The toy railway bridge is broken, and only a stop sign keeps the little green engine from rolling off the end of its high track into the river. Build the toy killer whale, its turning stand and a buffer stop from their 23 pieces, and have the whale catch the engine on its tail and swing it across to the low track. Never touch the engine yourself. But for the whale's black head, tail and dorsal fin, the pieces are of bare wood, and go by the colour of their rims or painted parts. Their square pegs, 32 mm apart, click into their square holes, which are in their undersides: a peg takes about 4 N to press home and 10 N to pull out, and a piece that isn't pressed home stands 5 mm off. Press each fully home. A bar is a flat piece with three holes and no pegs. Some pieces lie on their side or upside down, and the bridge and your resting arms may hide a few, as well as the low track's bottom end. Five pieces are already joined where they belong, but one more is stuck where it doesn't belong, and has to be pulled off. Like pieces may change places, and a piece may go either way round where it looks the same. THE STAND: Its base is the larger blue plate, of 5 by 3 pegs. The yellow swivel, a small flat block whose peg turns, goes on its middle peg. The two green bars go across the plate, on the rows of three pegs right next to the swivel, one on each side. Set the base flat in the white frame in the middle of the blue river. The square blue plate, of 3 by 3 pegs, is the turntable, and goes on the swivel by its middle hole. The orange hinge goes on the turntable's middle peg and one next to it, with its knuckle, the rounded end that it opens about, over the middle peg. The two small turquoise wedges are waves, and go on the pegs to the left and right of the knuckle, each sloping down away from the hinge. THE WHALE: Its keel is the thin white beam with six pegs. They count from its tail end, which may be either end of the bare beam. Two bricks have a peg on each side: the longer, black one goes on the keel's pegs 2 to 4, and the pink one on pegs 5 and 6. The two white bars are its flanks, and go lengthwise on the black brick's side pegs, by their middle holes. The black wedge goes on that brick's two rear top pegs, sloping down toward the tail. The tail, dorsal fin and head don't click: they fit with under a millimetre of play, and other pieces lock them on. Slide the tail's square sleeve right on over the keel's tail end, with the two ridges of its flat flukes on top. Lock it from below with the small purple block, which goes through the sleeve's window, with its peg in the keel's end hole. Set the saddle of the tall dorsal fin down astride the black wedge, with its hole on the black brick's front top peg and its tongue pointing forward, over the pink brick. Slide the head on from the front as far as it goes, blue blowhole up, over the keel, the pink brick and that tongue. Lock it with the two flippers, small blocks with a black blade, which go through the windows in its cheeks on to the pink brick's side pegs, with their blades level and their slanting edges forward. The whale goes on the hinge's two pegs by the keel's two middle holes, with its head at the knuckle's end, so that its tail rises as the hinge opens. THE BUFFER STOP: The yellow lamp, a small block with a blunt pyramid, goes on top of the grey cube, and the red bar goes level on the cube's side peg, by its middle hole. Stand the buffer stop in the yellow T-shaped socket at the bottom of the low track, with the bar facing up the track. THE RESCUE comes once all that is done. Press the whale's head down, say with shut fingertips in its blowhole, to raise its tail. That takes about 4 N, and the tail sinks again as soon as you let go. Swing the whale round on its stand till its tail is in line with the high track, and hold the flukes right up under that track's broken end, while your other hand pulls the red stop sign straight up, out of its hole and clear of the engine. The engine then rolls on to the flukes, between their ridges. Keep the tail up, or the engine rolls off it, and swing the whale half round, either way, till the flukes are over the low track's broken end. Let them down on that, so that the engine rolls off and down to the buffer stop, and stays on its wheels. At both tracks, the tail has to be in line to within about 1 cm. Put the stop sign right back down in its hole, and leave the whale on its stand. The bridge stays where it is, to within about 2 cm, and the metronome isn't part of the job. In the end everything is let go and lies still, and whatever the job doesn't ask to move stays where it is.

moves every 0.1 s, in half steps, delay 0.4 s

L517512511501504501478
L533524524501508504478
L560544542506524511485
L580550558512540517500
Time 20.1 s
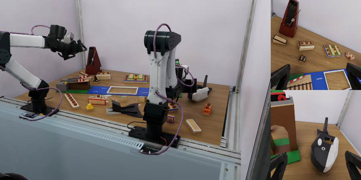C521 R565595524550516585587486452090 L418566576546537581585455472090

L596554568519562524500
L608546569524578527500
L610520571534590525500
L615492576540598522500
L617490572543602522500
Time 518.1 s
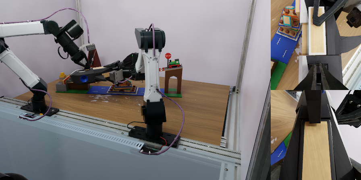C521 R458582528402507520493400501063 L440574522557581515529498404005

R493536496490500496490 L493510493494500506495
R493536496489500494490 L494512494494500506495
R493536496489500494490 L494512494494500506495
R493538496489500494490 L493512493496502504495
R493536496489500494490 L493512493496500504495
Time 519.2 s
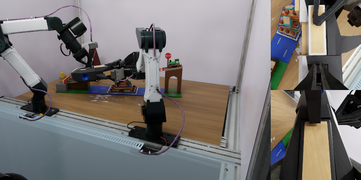C521 R460580528402506521494400502063 L442572523553583514529497404005

R501524501493502499490
R503520500494502497490
R504518501494502497490 L503496500
R504514501496504499490 L501494501
R504514501496502499490 L503496500
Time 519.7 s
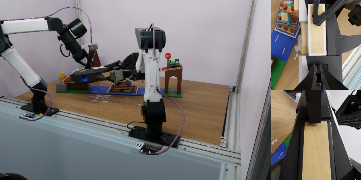C521 R459582528402507520493400503063 L441573522551585512530496405005

R503512500496502499490 L503496503
R503512500 L504496501
R503510500 L504494501
R503508500 L504494501
R503508500 L504494501
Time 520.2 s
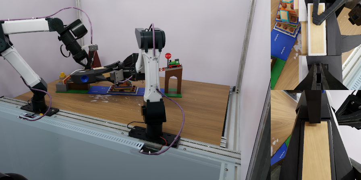C521 R458583528402507519493400504063 L441574522550586512530496405005

R503508500 L504494501
R503508500 L504494501
R503506500 L504494501
R503506500 L503494503
R503506500 L504494501
R503506500 L503494500
R503506500 L503494500
R503506500 L504494501
R501506499 L503494503
R501504499 L503494503
R501504501 L503494500
R501504501 L503494500
L503494500
L503494503
L503494503
L501494501
L503494500
R500502500 L501496501
R500500500500500500490 L500500500500500500496
L500500500500500500514
L500500500500500500508
L500498500500500500507
R499484504507500501490 L491506497497498506500
R497466506516498504490 L483514495494496511500
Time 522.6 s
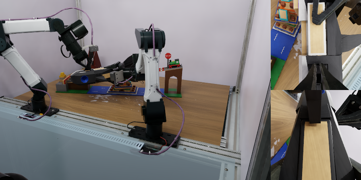C521 R459584528402508520493400504063 L441575522549586512529496404005

R497462506517498505490 L482518493493496513500
R497464506517498505490 L480518495493496513500
R497464506516498504490 L476506493493496513500
R497470503513498504490 L472494492494496511500
R497474503509498503490 L472480492496498507500
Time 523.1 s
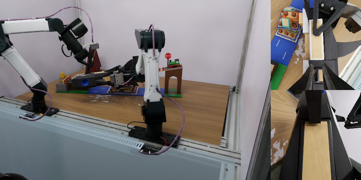C521 R459588527403511520491401511063 L444573523554583513527498404014

R499478501506498503490 L473474493497498506500
R499480501 L470474493497498506500
R499486499 L467472493497498506500
R499492499 L460464495
L455456495496498504500
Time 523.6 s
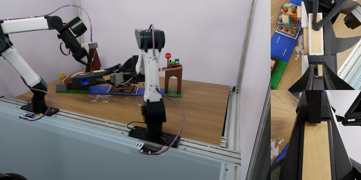C521 R459586528403509520492401506063 L441571522552585512528497404014

L447456526496492507514
L440460550494488509514
L446494590493480513510
L459526608489478517500
L477560623485474519500
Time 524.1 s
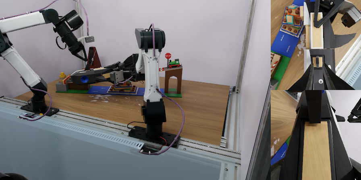C521 R459584528402508520493400504063 L437563522551585513530497404016

L492570632483472517500
L503572640486466514500
L512568648490460510500
L512562654496456507500
L509564660497450509500
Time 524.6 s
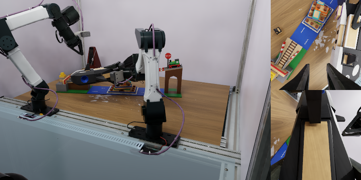C521 R459584528402508520493400504063 L427562543541589521550497414027

L505574658497448511500
L503580654497446511500
L502584639499452510500
L500584623500456508500
L500580598502466507500
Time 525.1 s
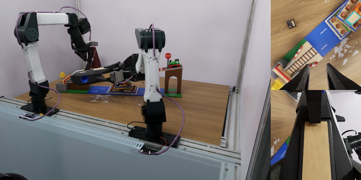C521 R459584528402508520493400504063 L429578570526595519571495429027

L498576579503472506500
L499564558503480503500
L499558544504486501500
L496536530504490501500
L493522518503492500500
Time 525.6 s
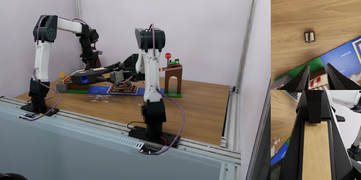C521 R459584528402508520493400505063 L431596592515597520585498448027

L489516509500492503500
L486518503497494503500
L484518502497494503500
L486518500497494503500
L486518500497494503500
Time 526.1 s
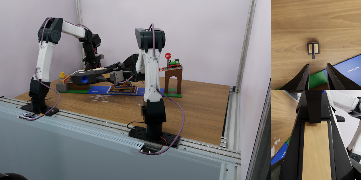C521 R459584528402508520493400505063 L433602599514596523588499452027

L490518496496496504500
L494514494
L496508496
L499502496
hold
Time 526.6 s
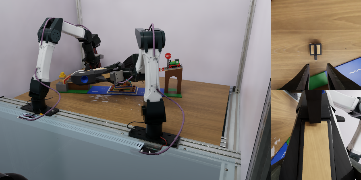C521 R459584528402508520493400505063 L432603600513596524589499454027

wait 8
L500510503
L502524507
L503536511
L506544514
L506542517
L506536517
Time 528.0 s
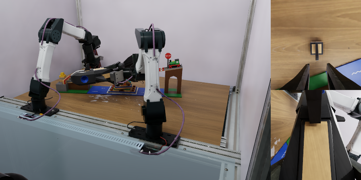C521 R459584528402508520493400505063 L431605599512597523589500455027

L507528518
L507524518
L506526517
L506528514
L504528513
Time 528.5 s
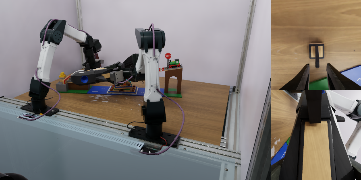C521 R459584528402508520493400505063 L431611600511597521589500455027

L503524511
L503516511
L502512510
L502508510
L502508510
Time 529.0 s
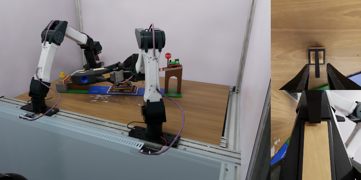C521 R459584528402508520493400505063 L432614601511597522589500455027

L500508508
L502508507
L500504506
hold
hold
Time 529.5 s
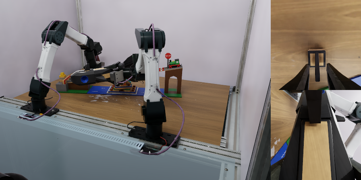C521 R459584528402508520493400505063 L432615601511597522589500455027

hold
hold
hold
L501500499500502500473
L501500499500502500473
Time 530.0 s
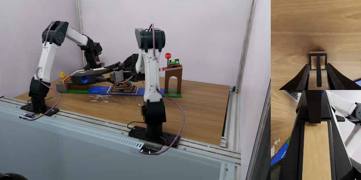C521 R459584528402508520493400505063 L432616602512597523589500455027

L501500499500500500485
hold
hold
hold
R501496504490504502490
R503490508480510503490
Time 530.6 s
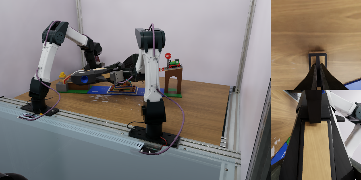C521 R459584528402508520493400505063 L432616602512597523589500455005

R503488511462518508490
R504484516448524511490
R503480514438530515490
R506480511432532518490
R507486510428534522490
R510494507425536525490
R511502506424536526490
R511500506427538529490
